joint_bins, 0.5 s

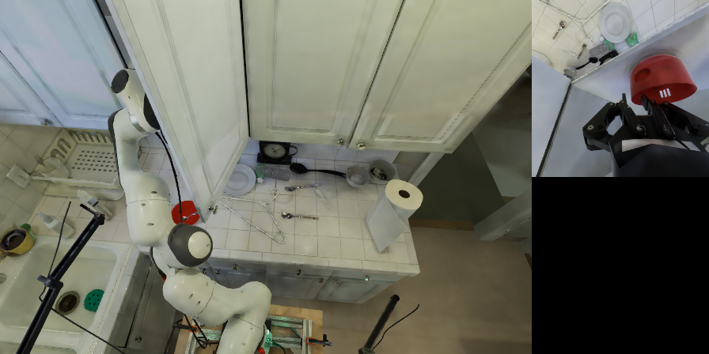R joints -105 -44 97 -55 17 101 47, 680 271 565, 57 -36 -74, 53 85 0, 34. Camera -102 -74 1291, 56 6 -82, 11 -99 0

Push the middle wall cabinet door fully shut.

150 137 108 134 125 107 123 102
